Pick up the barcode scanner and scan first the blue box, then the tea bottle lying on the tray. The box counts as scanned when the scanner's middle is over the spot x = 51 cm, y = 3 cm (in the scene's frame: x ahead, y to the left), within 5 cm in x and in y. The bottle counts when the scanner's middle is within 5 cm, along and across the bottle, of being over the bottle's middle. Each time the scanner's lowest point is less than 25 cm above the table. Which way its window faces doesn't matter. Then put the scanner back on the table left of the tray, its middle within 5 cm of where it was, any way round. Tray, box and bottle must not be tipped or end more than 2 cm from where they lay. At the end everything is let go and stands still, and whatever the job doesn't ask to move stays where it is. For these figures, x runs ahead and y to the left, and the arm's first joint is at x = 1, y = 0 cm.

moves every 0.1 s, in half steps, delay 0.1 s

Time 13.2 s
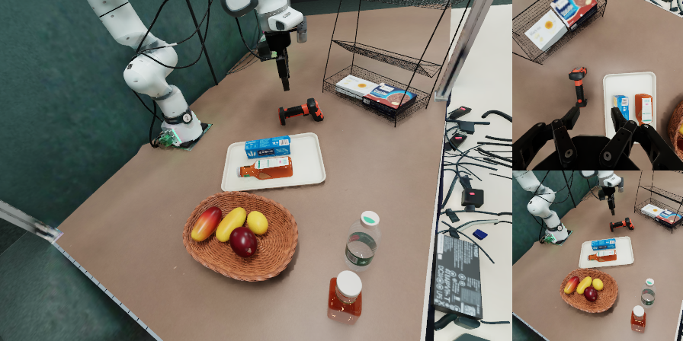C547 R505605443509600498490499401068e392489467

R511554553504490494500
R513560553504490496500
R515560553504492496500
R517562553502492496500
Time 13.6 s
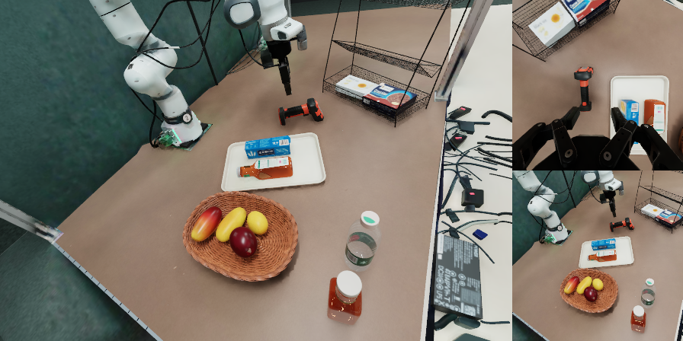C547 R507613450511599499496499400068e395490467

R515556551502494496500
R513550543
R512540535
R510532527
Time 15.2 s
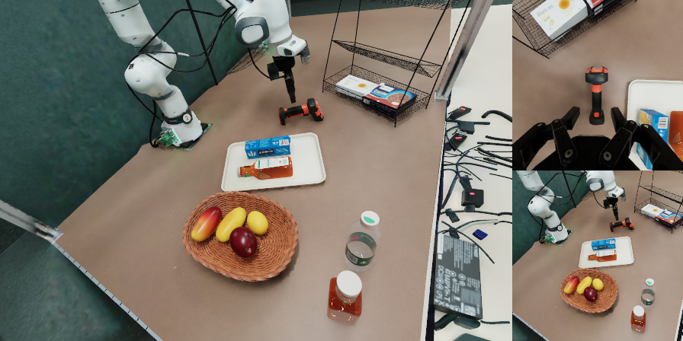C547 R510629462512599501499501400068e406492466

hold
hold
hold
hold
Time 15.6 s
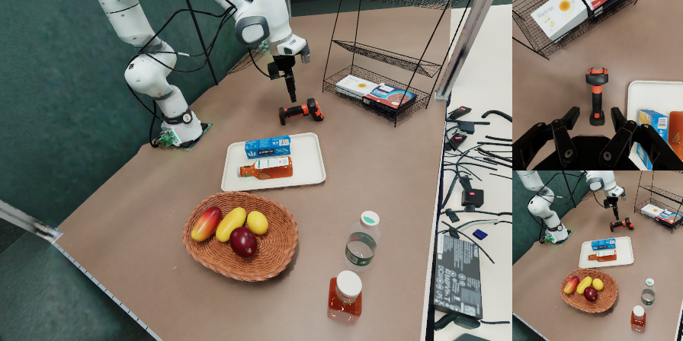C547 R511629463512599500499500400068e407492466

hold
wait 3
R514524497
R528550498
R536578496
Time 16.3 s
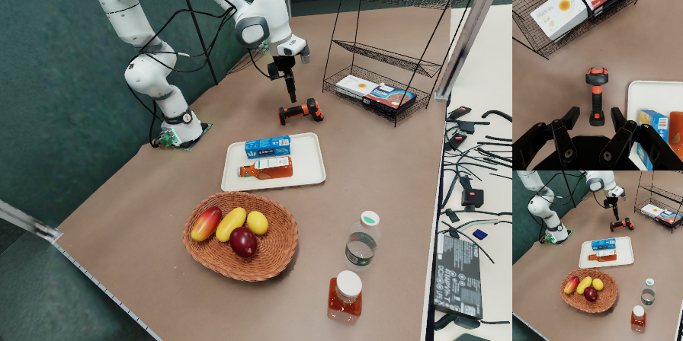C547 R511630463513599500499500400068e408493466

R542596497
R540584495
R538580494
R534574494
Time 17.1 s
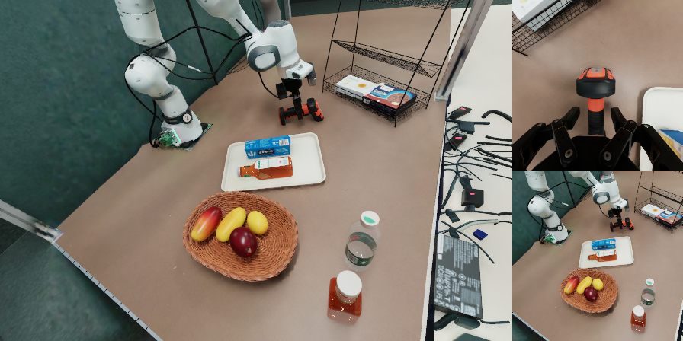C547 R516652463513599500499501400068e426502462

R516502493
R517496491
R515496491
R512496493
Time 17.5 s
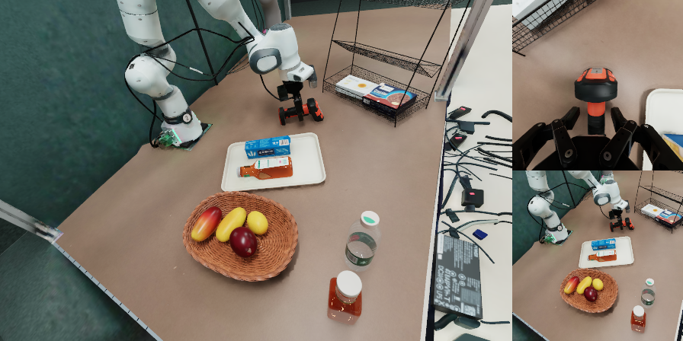C547 R517653463513599501499501400068e428503461

R508498493500502500460
R504502496500502502460
R500504498500502502460
R498504500500500502460
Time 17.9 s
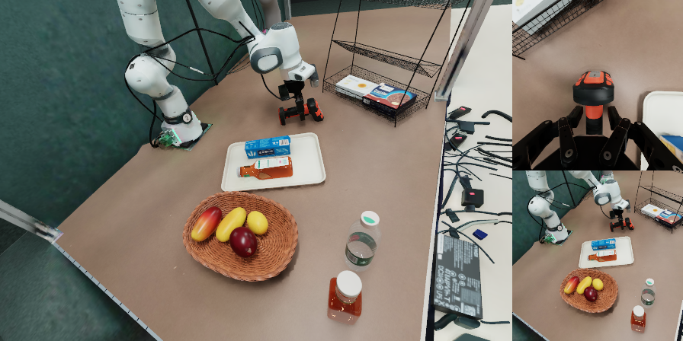C547 R518653462513599500498500400050e428503461

R498502502500500502460
R498500500500500502467
R498500500500500502467
R498500500500500500467
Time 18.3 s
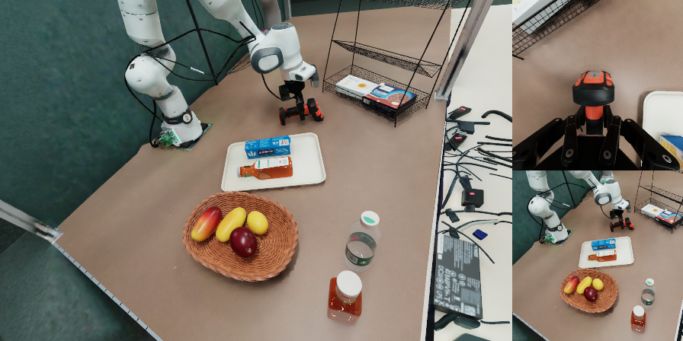C547 R518653462513599500498500400033e428503461

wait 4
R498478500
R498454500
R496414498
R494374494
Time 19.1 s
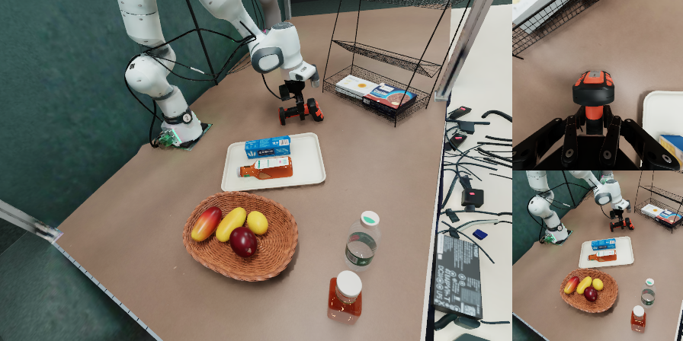C547 R518653462512599500498500400033e427503462

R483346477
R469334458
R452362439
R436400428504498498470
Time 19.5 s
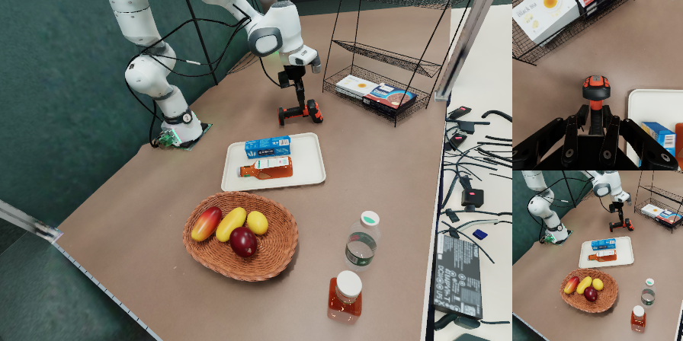C547 R518635458512599498497499400028e417497463

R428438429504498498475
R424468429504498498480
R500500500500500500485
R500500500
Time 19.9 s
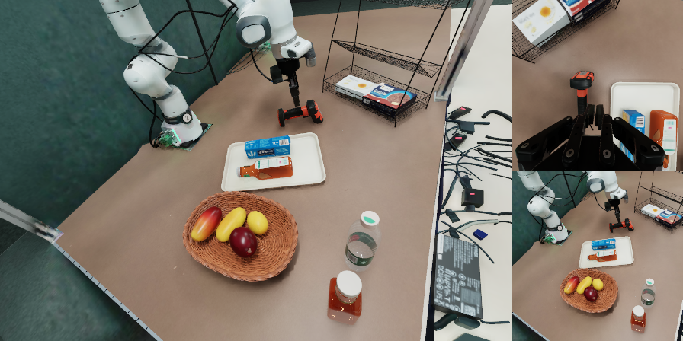C547 R512626447512599498496498400002e407493463

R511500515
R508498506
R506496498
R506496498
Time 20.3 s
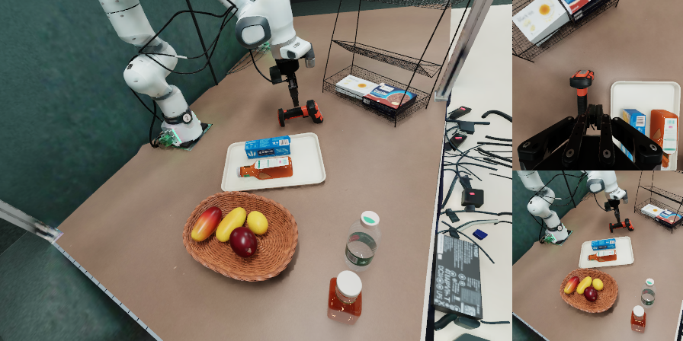C547 R512627448511599498497498400000e407493463

R503500518500502498540
R498502534502502498540
R495504546502504498540
R493504540502502498540
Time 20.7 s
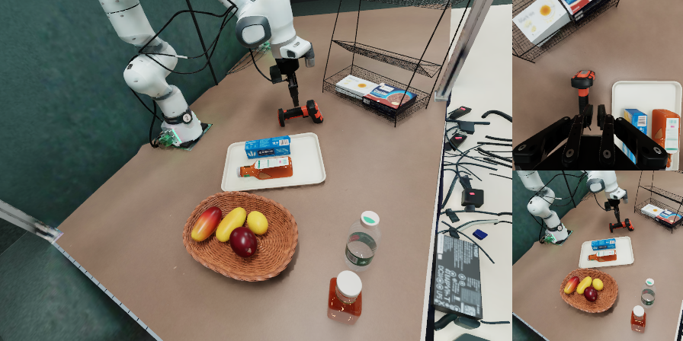C547 R512627450511599498496499400015e407493464

R492508536502502496540
R490508529502502496540
R490508527500502496530
R488506527500502496521
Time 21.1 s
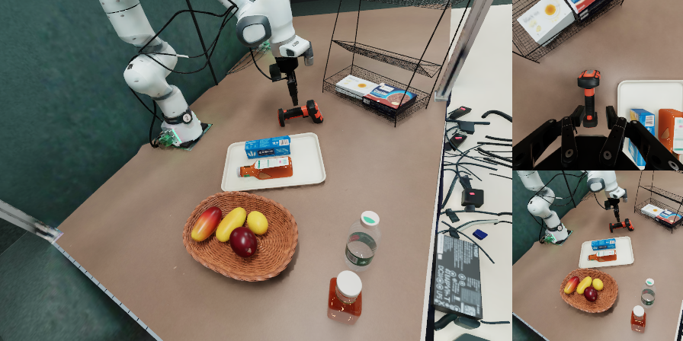C547 R512628454511599499495499400051e407493464

R490506527500502496512
R490504525
R490504523
R491502519
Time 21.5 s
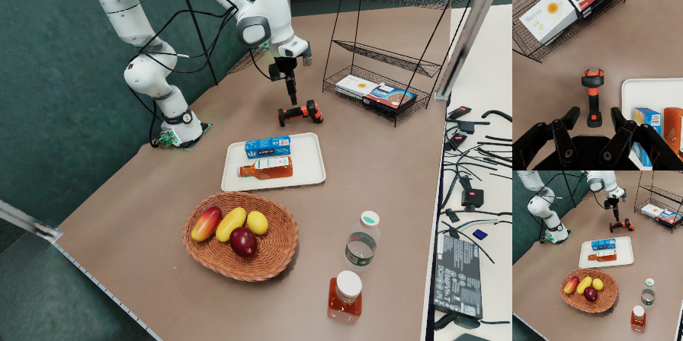C547 R511629458511599499493500400068e407493465

R491502513
R491500509
R492498505
R494498504
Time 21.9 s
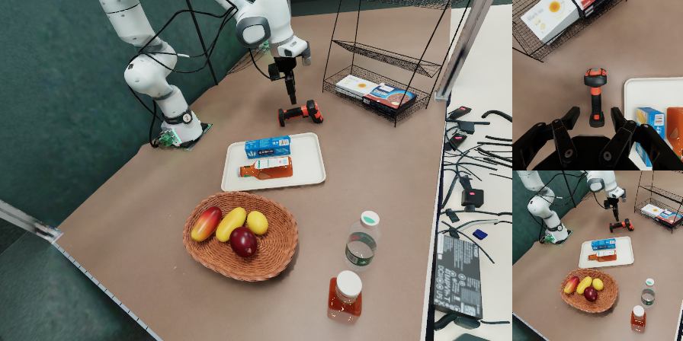C547 R511629459511599499493500400068e407493465

R494498504
R494498504
R492498503
R492496501
R494494500
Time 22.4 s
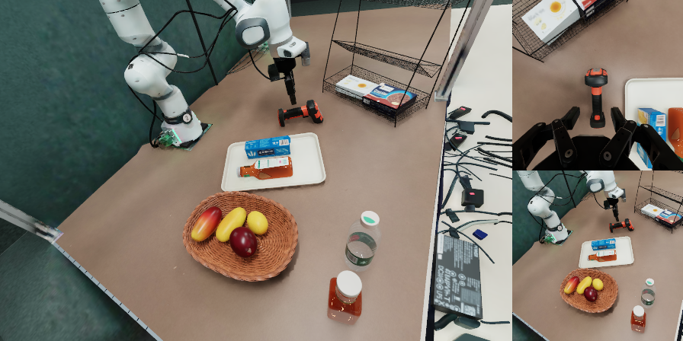C547 R511630460512599499494500400068e407493465

R496490498
R496490496
R496492498
R496496498
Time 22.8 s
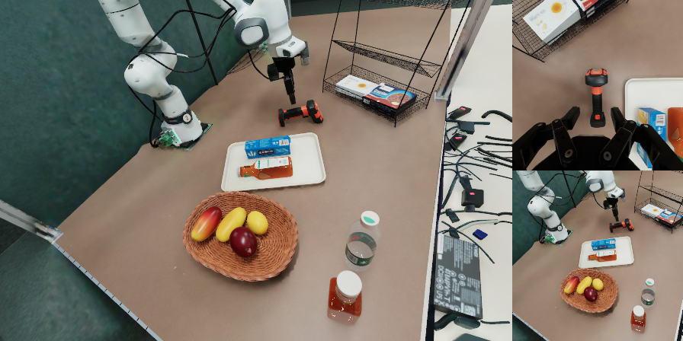C547 R510629460513599499494500400068e406492466

hold
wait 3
R516528497
R532552496502498500500
R540580497
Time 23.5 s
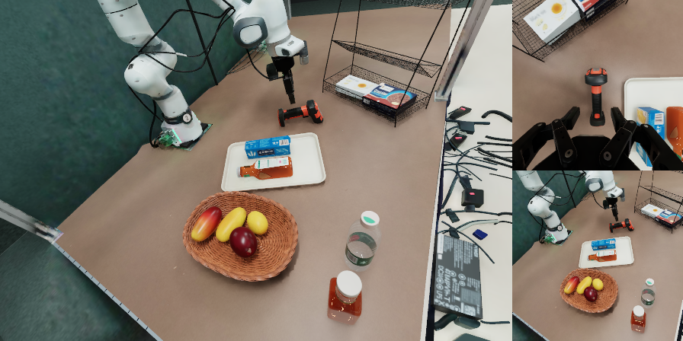C547 R510629460513599498494499400068e406492466

R550604497502496500500
R550596497
R548596497
R546592495
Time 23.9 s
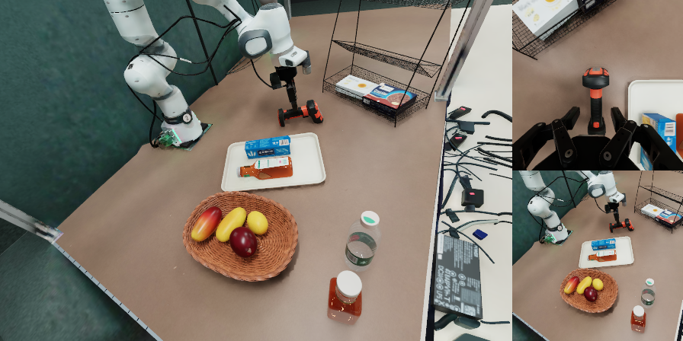C547 R512639460513599499495499400068e414495463

R540582495
R536574496
R532554498
R530536500
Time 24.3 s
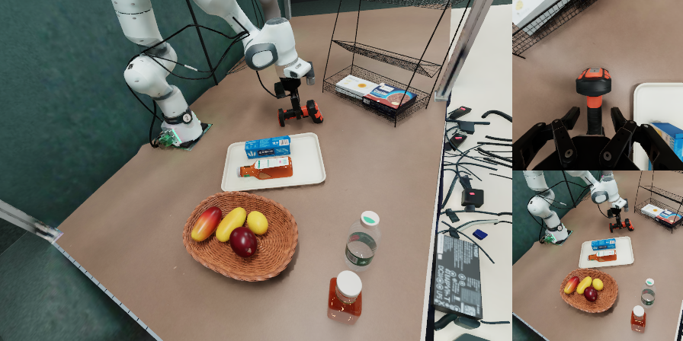C547 R514649459513599499495500400068e423500461

R526524500
R524516502
R520516501
R514514501
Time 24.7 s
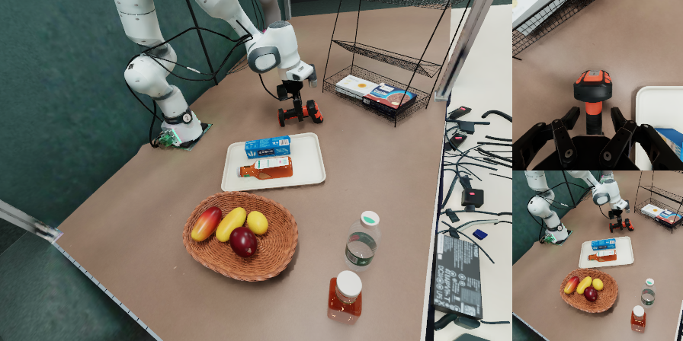C547 R517651459513599499495500400068e426502460

R506510500500498500460
R502506498500500500460
R498500498500500500460
R496496498500500500460
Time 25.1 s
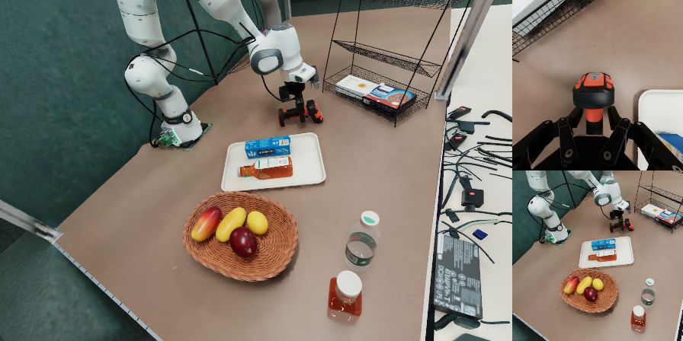C547 R518653459513599499496500400050e428503460

R496494500500500500460
R496494500500500500468
R496494500500500500468
R496494500500500500468
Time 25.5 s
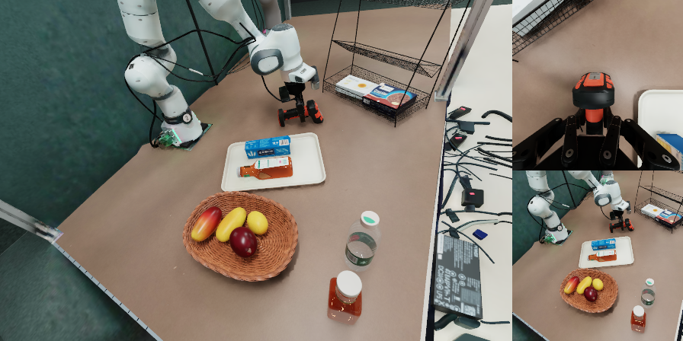C547 R518653459513599499495500400033e428503460

R496494500
R496494500
R496494500
R496494500
R496468500
R496440500
R492398494
R487362489
R468350464
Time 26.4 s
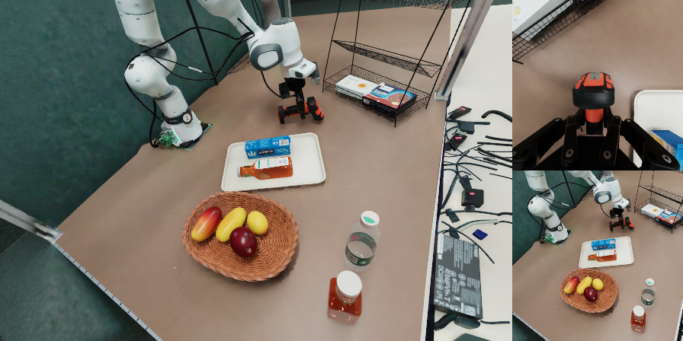C547 R519647459513599498495499400033e424501461

R450352443504496500490
R435392426
R427434421
R429466423
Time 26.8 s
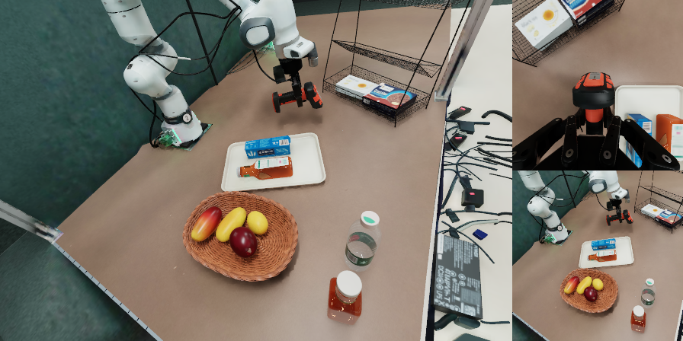C547 R515627449513599498496499400033e409493463

R445488448
R451494449
R453494447504496500490
R450492437504496498490
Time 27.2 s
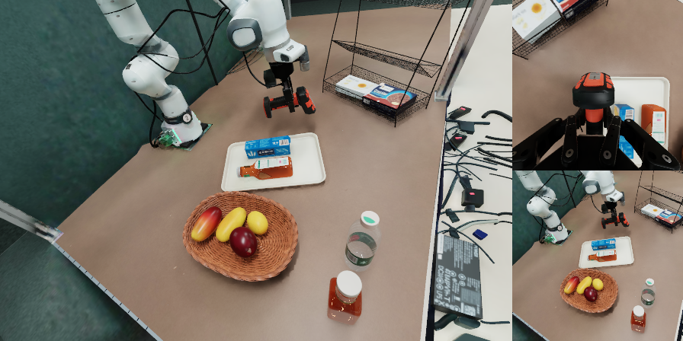C547 R506625439512599498496498400033e402491463

R457490447504496498490
R455488445504498496490
R456488443504498496490
R454488441504496496490
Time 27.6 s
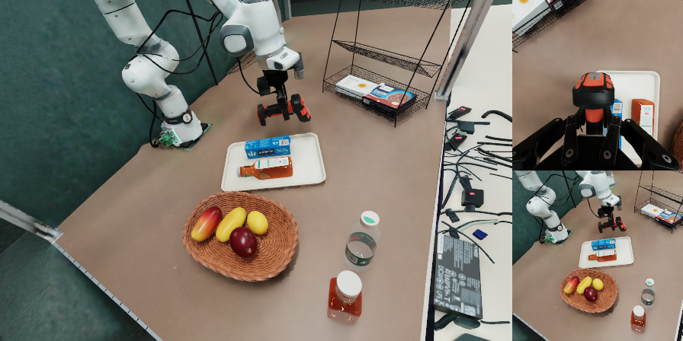C547 R500625428511599498497498400033e400491462

R459490447504498496490
R465490456504498496490
R472490466504498496490
R478488475504498496490
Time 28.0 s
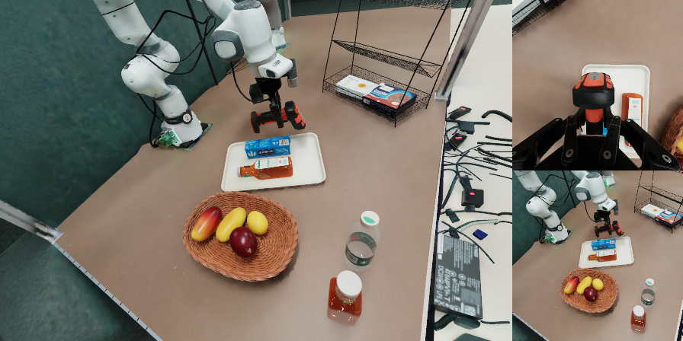C547 R494625419511599498497498400033e398490461

R481488481504498496490
R485488485504498496490
R485488489504498496490
R487488491506498496490
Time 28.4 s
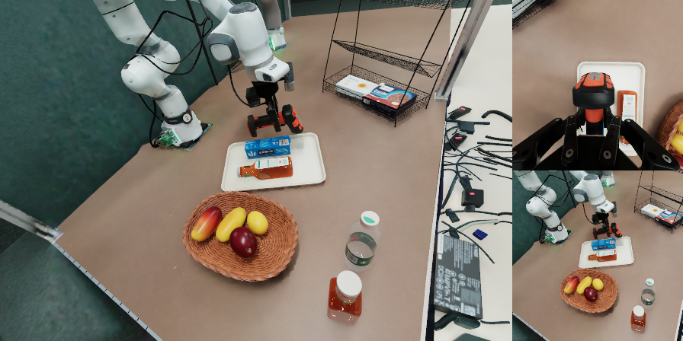C547 R491625415511599498497498400033e397490461

R487488491506498496490
R487488489504498496490
R488488493504498496490
R492490497504498496490
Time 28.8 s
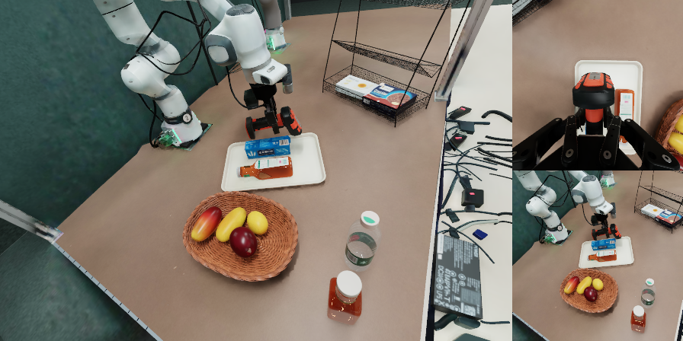C547 R490625412511599498497498400033e396490461

R494490504504498496490
R496488506504498496490
R498488506504498496490
R498488506504498496490
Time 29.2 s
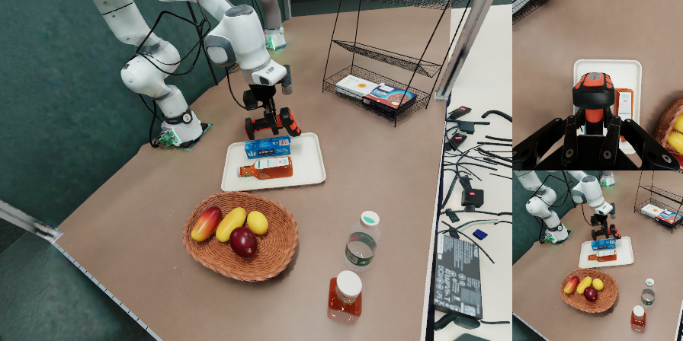C547 R489625412511599498498498400033e396490461

R496490504
R496492504
R496496502
hold
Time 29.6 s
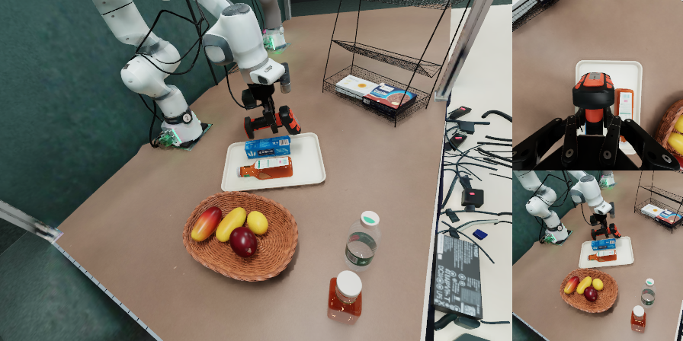C547 R489624412513599500498500400033e395490461

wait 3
R504502500
R504502500
R504502500
R504502500
R504502500
R490502475
R475502452
R459502427
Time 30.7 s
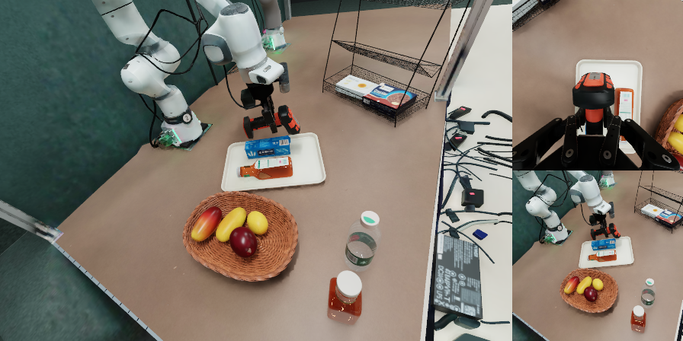C547 R488624412513599500499500400033e394490461

R449502413
R451502419
R455502421
R457502423
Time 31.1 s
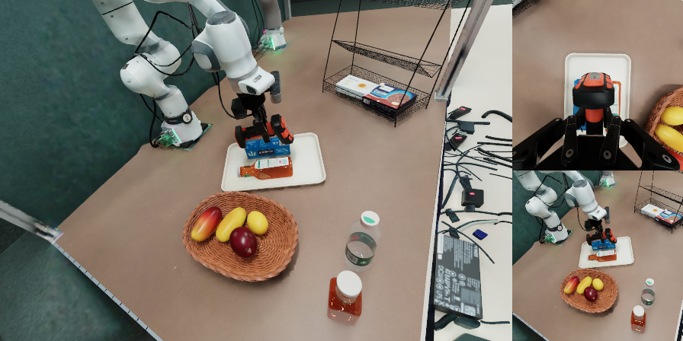C547 R480624400513599500498500400033e393490460

R472500444
R479500449
R485500453
R494502464
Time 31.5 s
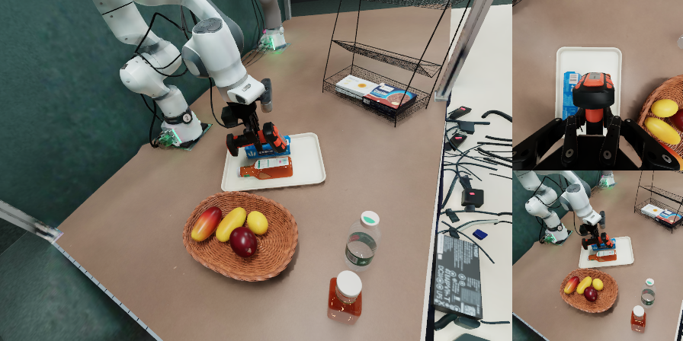C547 R474624392513599500498500400033e392490459

R498502472
R503504482
R507506486
R509506489
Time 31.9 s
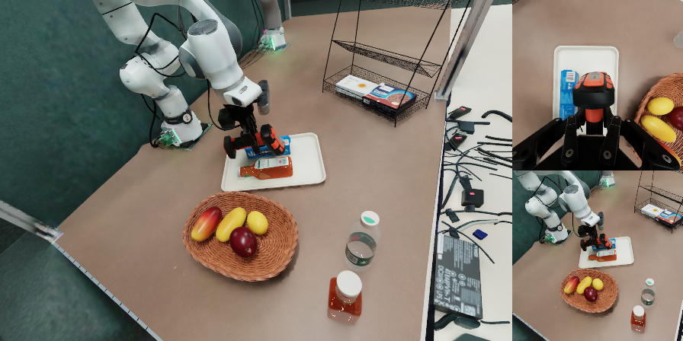C547 R473623390513599500498500400033e392490458

R509506487
R523506514
R535506540
R550504567
R558502588
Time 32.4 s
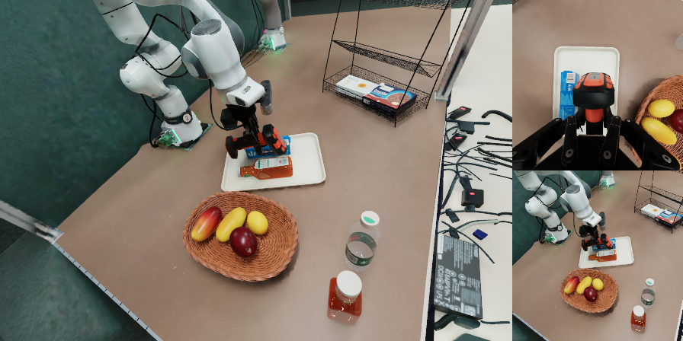C547 R475624391513599500499500400033e393490458

R560500594
R540500569
R534500566
R532500566
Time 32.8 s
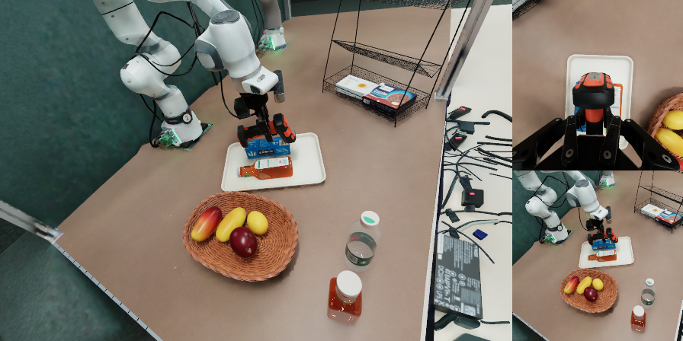C547 R484624403512599501500501400033e395490459

R539500577
R530500564
R534500568
R534500568496504498490
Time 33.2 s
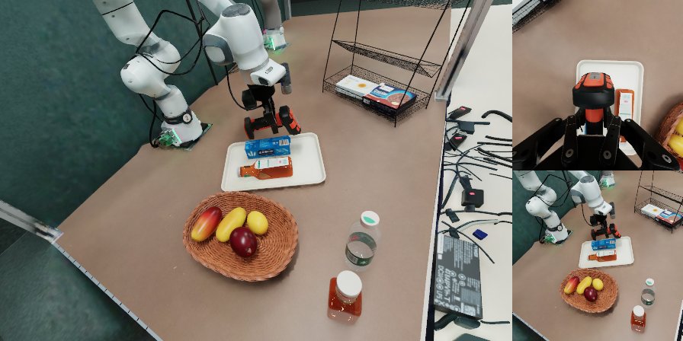C547 R490624413512599502500502400033e396490461

R541500575494504498490
R532500558494504498490
R536500562494502498490
R538502563494502500490
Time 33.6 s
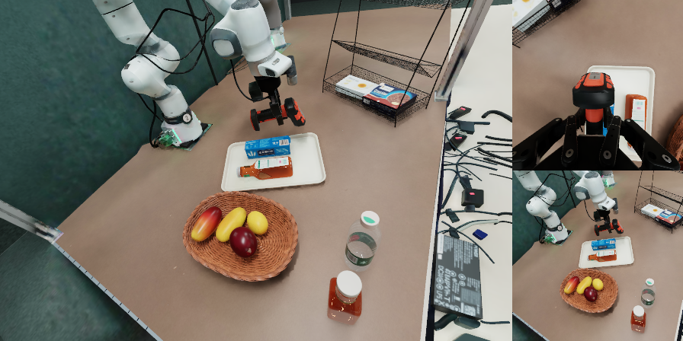C547 R495624423513599503500503400033e396490462

R546502571494504500490
R539502555494504500490
R543502555494502500490
R544504557492502499490
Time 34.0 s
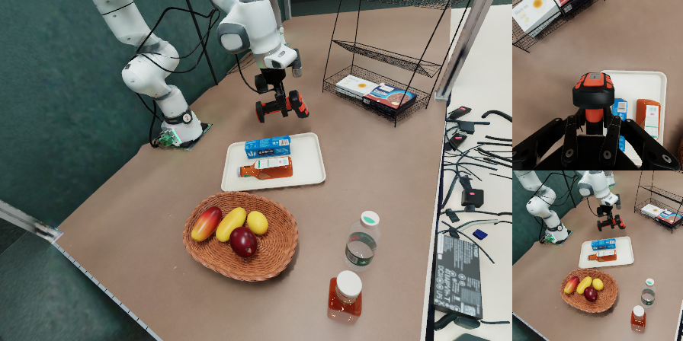C547 R500623434513599503499503400033e398490464

R552504565492502499490
R543504553492502499490
R544506557494502500490
R546508559494502498490
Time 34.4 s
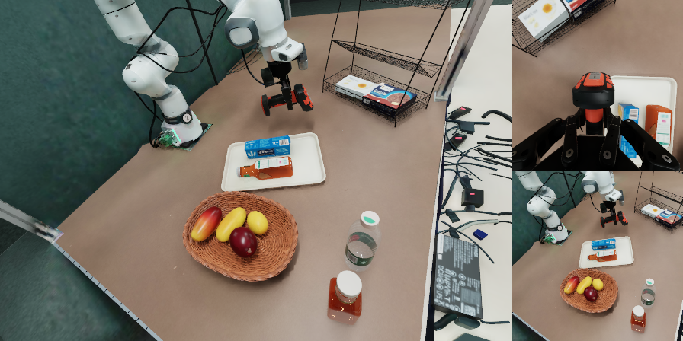C547 R506623444512599503499503400033e401491464

R552510567494502498490
R543510553494502498490
R543526551494502498490
R543544549492502497490
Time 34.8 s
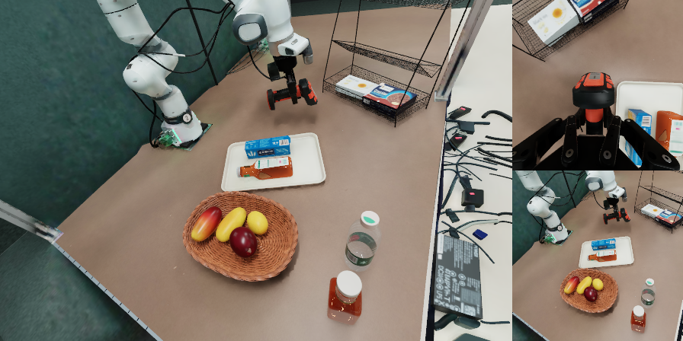C547 R511624453512599503499503400033e405492465

R543554549492502497490
R539574545494502498490
R534586538
R527576524
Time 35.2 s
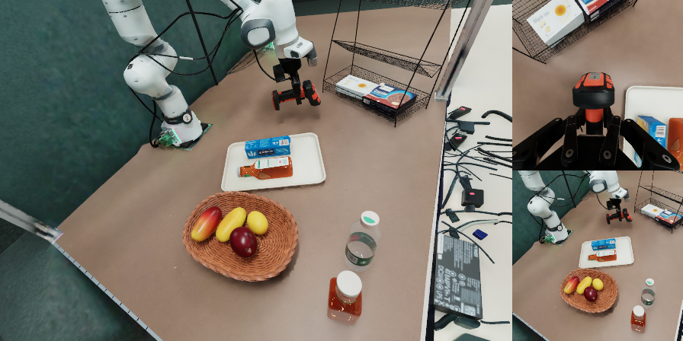C547 R516632460512599502499502400033e412495464

R519576511
R516576505
R512570503494502498490
R510566503494502498490
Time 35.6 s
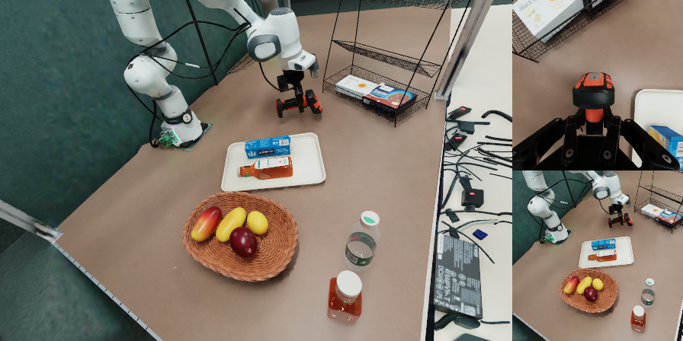C547 R518644462512599502499502400033e421499461

R510552505
R510538505
R510520505496500496490
R508508505496500496490
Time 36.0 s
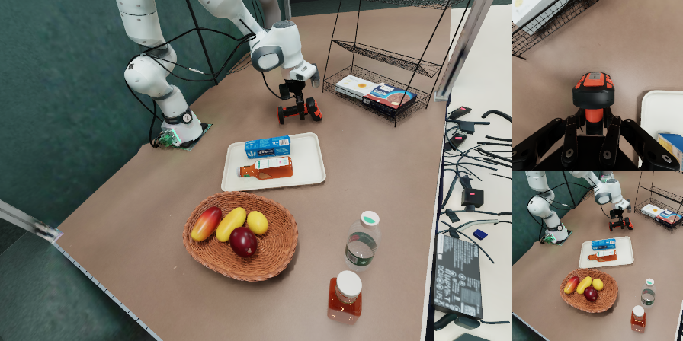C547 R518652462511599502498502400033e427503460

R506500504494500496490
R506498504494500496490
R504498504494500496490
R502498504
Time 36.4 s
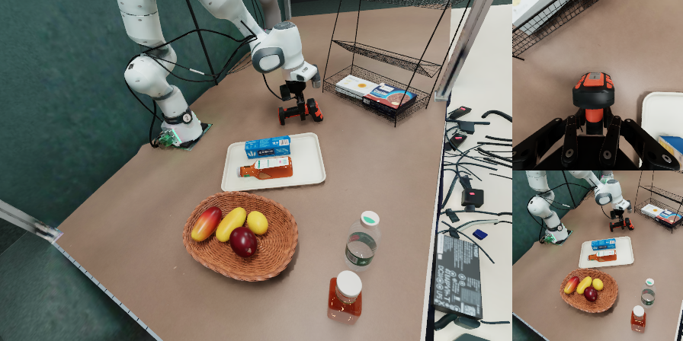C547 R519653462512599501498501400033e428503460

R498500504498500498536
R496500502500500498536
R494502500500500500536
R490502497500500500529
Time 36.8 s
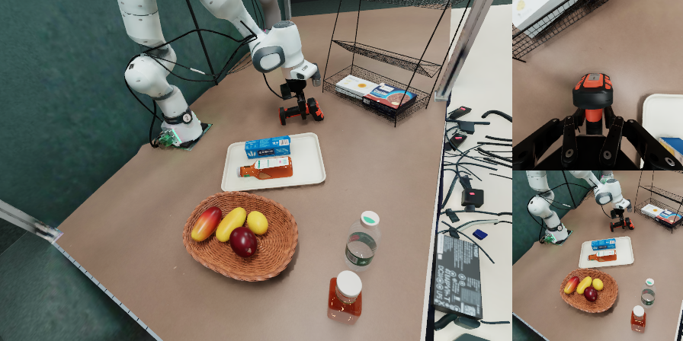C547 R520652462513599500498500400044e428503461

R488504497500500502519
R490504499500500502510
R492502499
R496500500
